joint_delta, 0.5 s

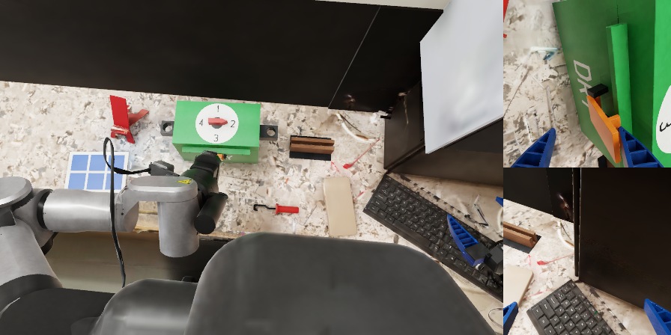R joints 47 -38 -48 -125 75 -59 33, 242 -414 268, 74 32 -59, 41 -91 2, 102. L joints -39 53 -67 -136 15 86 -80, 327 129 132, 54 -5 -84, 84 -9 54, 51. Camera 125 17 914, 26 2 -97, 8 -100 0

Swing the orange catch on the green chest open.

L527517484457427511479499
